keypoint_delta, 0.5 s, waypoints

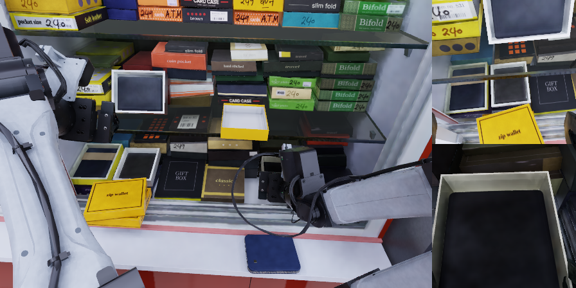R 183 465 531, 3 51 86, 100 2 -4, 92. L -231 246 442, 6 53 85, 99 4 -9, 98. Camera 538, 1 55 83, 100 -2 0

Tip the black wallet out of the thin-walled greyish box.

R500501496508499502496500500 L500500500
